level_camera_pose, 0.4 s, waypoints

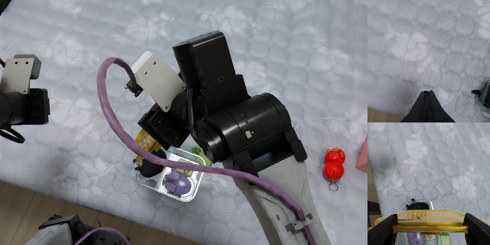R -46 446 214, -54 73 42, 59 -3 81, 63. L -303 537 263, 3 88 48, 100 -3 -1, 0. Camera 806, 0 92 38, 100 0 0
R489612304446573542559497581063 L424634316503588548600497499000

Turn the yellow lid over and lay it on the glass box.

R470613308432561540549497587060
